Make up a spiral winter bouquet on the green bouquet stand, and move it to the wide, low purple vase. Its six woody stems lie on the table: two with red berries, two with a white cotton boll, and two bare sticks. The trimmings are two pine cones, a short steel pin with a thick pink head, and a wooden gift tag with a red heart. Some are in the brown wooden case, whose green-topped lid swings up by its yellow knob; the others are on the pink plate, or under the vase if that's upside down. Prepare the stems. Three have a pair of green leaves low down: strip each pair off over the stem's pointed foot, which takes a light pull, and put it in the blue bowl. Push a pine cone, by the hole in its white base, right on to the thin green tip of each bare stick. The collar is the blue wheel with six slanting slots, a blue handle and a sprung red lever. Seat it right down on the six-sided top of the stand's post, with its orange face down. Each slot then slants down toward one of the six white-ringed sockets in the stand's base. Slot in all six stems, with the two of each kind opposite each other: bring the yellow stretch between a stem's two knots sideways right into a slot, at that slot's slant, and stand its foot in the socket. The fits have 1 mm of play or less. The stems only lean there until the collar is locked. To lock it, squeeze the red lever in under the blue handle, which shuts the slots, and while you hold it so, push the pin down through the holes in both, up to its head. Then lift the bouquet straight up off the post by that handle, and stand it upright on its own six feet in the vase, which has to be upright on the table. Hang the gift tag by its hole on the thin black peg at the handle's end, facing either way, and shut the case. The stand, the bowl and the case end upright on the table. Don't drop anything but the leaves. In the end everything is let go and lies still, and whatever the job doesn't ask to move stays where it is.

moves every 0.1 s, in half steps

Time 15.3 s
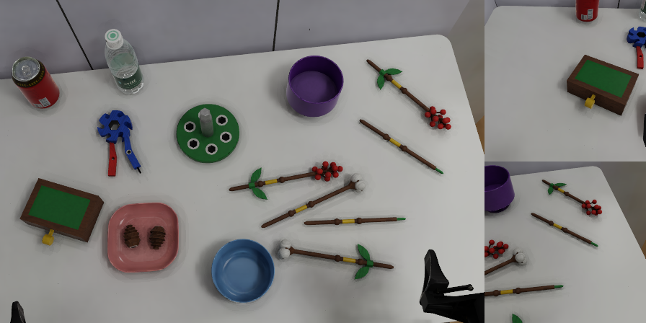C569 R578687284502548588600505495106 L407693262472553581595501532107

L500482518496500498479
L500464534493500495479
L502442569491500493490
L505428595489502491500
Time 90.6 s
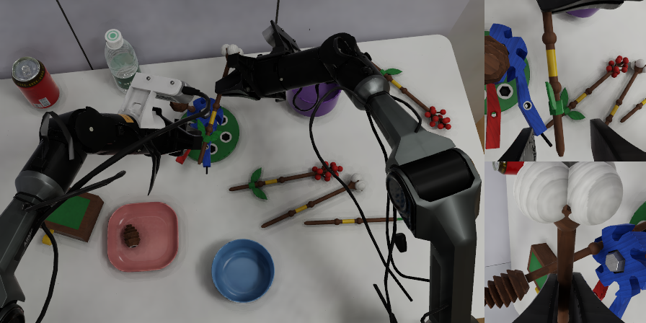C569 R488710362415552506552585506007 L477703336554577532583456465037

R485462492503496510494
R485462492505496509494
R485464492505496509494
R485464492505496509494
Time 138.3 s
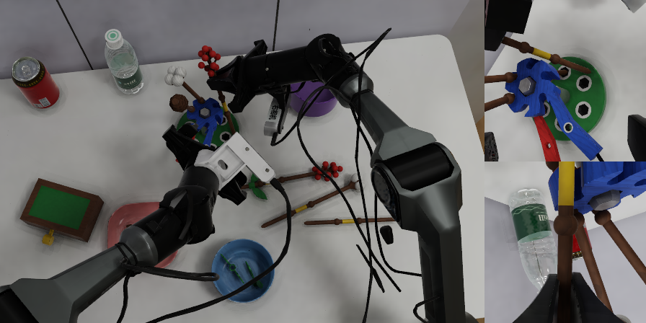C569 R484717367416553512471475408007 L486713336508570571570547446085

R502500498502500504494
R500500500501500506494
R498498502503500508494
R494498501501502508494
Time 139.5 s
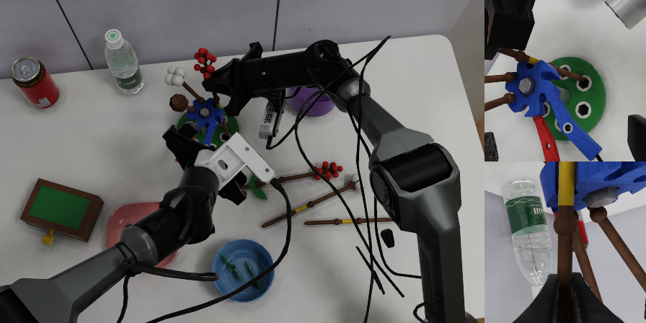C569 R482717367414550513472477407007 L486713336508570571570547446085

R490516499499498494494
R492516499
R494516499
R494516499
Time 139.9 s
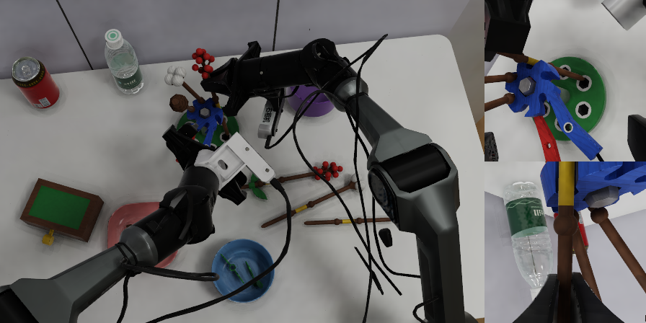C569 R481717367415551513472478407007 L486713336508570571570547446085

R494516497
R496514498
R498508500
hold
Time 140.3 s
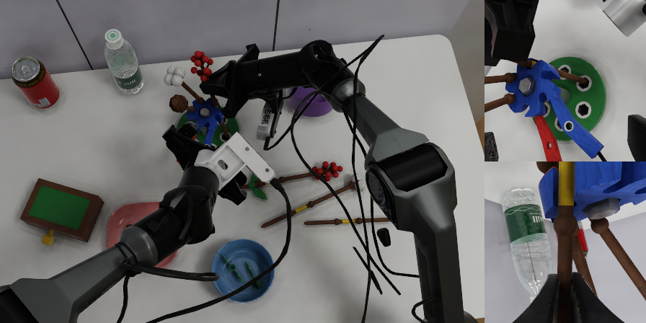C569 R481719367415552512473477407007 L486713336508570571570547446085

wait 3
R498500500
hold
R496500500
R496500500498502500494
R496500500
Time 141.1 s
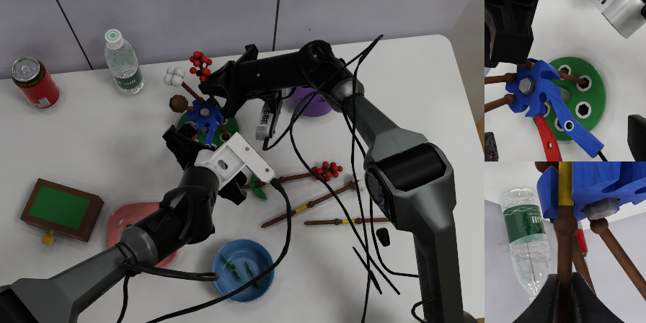C569 R480719366415552512473476407007 L486713336508570571570547446085

hold
hold
hold
R498500502500500500514 L495504495499504506460
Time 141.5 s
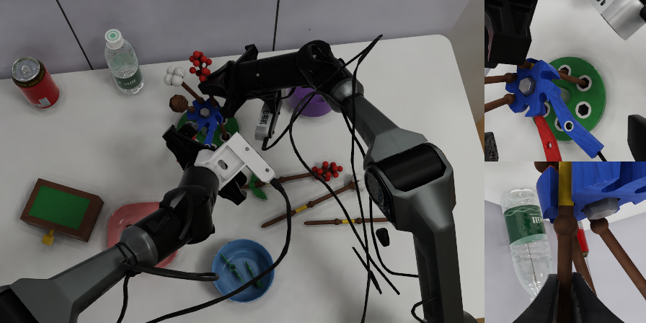C569 R480719367415552512472476407009 L486713336508570571570547446078

R500500500500500500513 L489508493499510512460
R500500500500500500509 L481516488499518522470
L474522479496524530489
R508496497 L471526474496526536500
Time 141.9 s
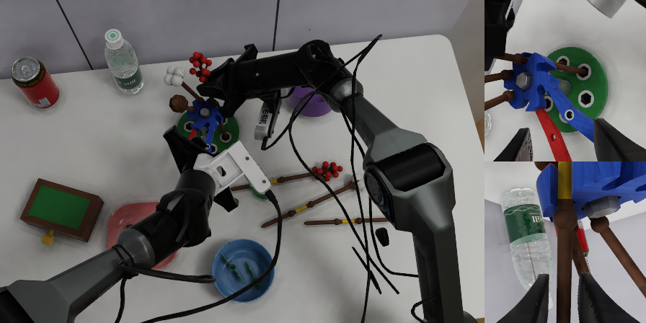C569 R480719367415552512472476407019 L484715334507572569557554438041

R515492496 L471528474496528536500
R529486491500498498500 L469528472496528536500
R541476491 L467528472496530536500
R562484483503496490500 L469526472496532536500
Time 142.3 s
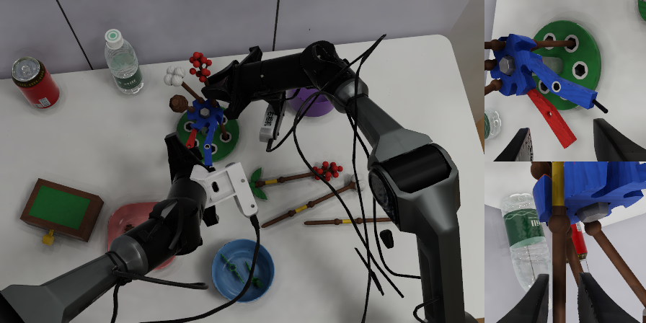C569 R483719365416553511472475407019 L480719330504574567534562429041

R575500477504496482500 L471526470496532536500
R580520467503496472512 L471524472494528532500
R579530463504494468512 L473522475494526530500
R569532466504496470506 L477520477495522526500
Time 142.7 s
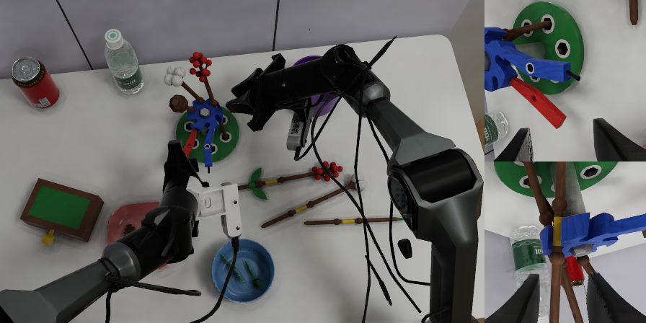C569 R495722360424565509472480406030 L476722326502576565511564424041

R570530468504496470500 L479520477495520524500
R575530467504496470500 L477520477495520524500
R575530467503496472500 L477520477495520522500
R577528463503496472500 L477520477495522524500
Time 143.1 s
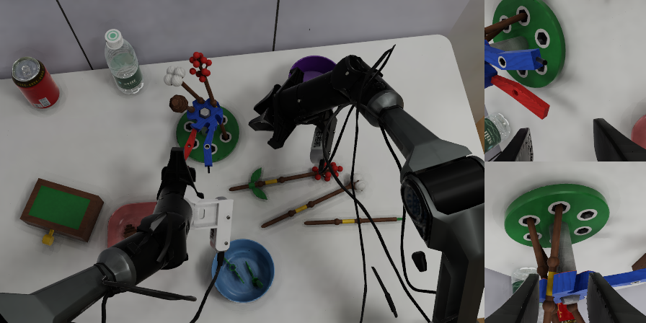C569 R506728353435576507472485405030 L473724323500578563494563422041

R577528461504494470500 L477520477495522524500
R575526461504494470500 L477518477495522524500
R577524461503492472500 L475518477495522522500
R579522459503492472500 L475518475493522523500
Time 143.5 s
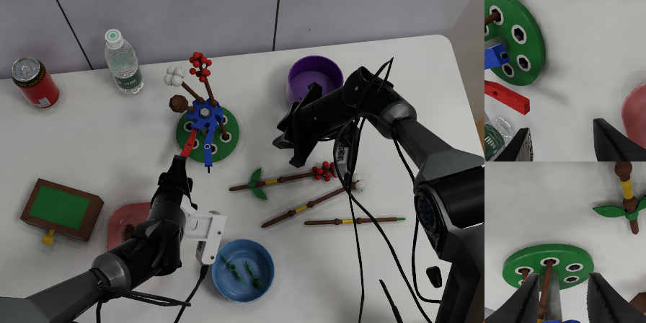C569 R517733346448585505475490404030 L470727321498579561476559423041

R577522459503492472500 L477518475493522521500
R578520457503492472500 L475520475493522523500
R578520455503490472500 L473520473493522521500
R576518455503490474500 L475520475493520521500
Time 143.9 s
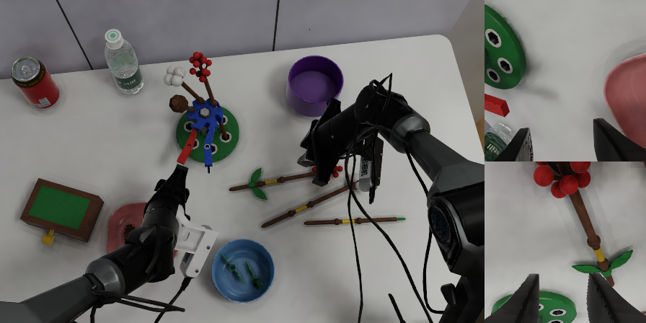C569 R529736338461592503480494402030 L467729317497580559460553426041

R578516453503490474500 L475520475493522521500
R578516453503488474500 L475520475493522523500
R576514453503488474500 L475518475493522523500
R576514451503488474500 L473518475493522523500
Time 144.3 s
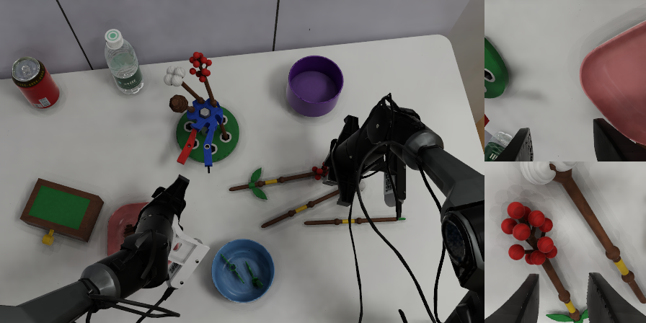C569 R541739330474597501486497401030 L464731314495582558445546430041

R577512449503486474500 L471518472493524523500
R574512451503486476500 L471520472491522521500
R575510449501486476500 L473518473491524523500
R575510447501484476500 L473518473491524523500
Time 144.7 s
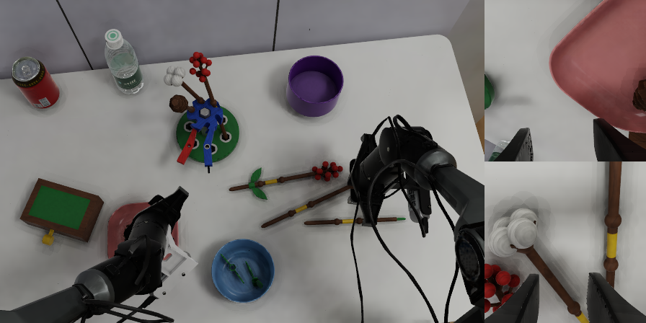C569 R552741321487599500494499400030 L461733311493583556431536438041

R572508450501484476500 L473520473491522521500
R566508454501486478500 L470522468491526523500
R560506457502486480500 L466524466489528525500
R542504469501490488500 L473518473492522519500
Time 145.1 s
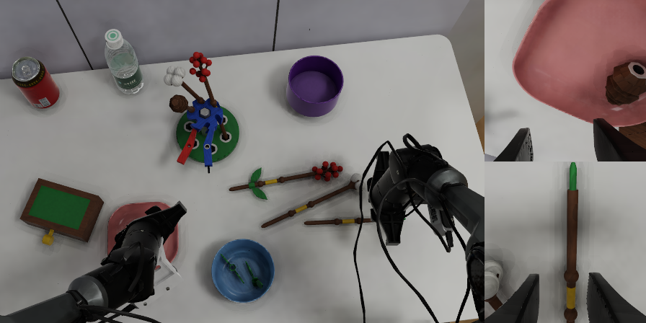C569 R561742314498600499502499400030 L458736307492584554420527446041

R524500483501496494500 L473518473491524521500
R513498495 L471518470491526523500
R508498497 L473516473492522519500
R508498497 L475514475492520517500
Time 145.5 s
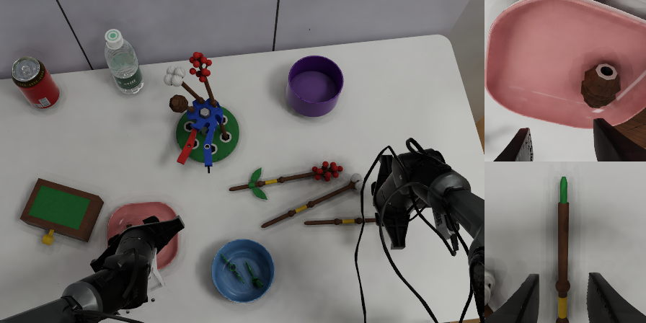C569 R563742313500600499503499400030 L454738304491585551410515458041

R508498497 L477514477494518517500
R506500497 L479514477494516515500
R504500497 L479514477492514515500
L480510481495510511500
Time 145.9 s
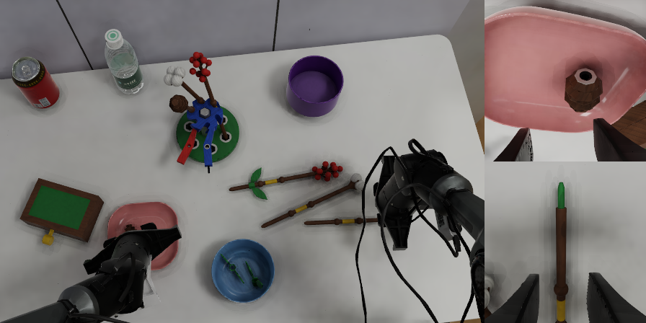C569 R564742312500600499503499400030 L452739302489586550406508466041

L480510481495510511500
L478512479495510511500
L478512479492512513500
L484510482495508509500
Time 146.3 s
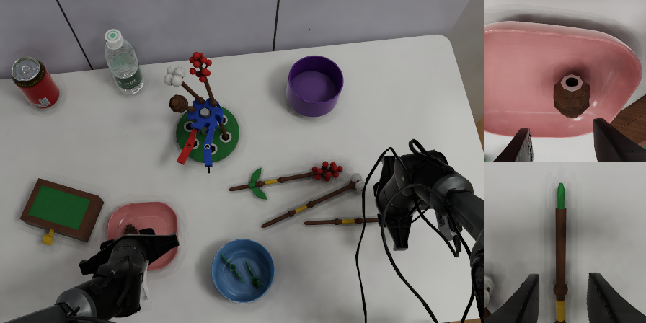C569 R564742312500600499503499400030 L451740300489586549404503472041

L488508486495504505500
L488508486
L489506489
L489506489
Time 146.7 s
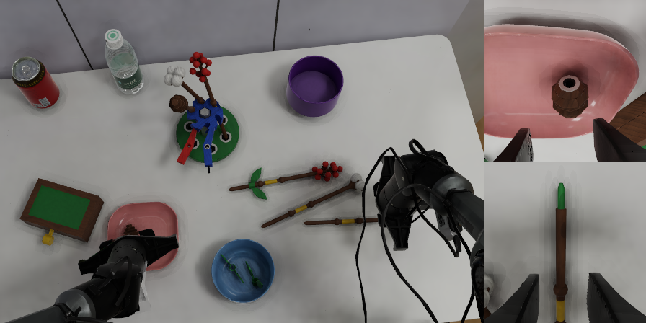C569 R564742312500600500503500400030 L450740300489586549403502474041

L489508489
L491506491
L495504493
L497502496
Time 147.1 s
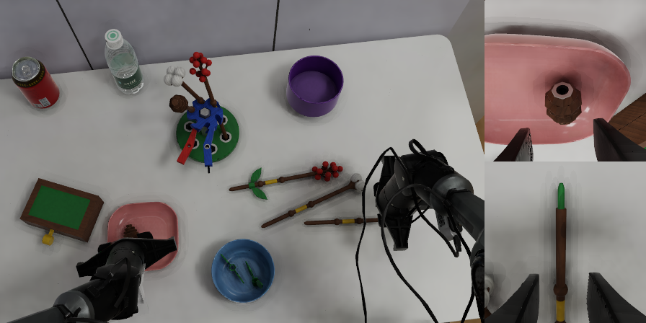C569 R564742312500600500503500400030 L450741299488587548404501474041

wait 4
R498514502 L497510508
R498526502 L494520513
R496542502 L491534521
R496554500 L493544525
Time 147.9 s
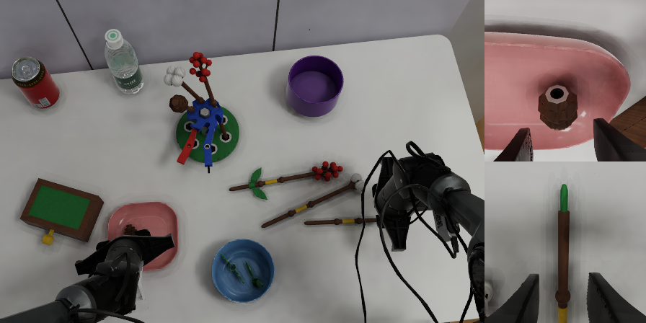C569 R564746313500600500503500400030 L448744301487587548404501472041

R496556498 L495546526
R496554498 L499544524
R498544498 L502536518
R498536498 L502530516
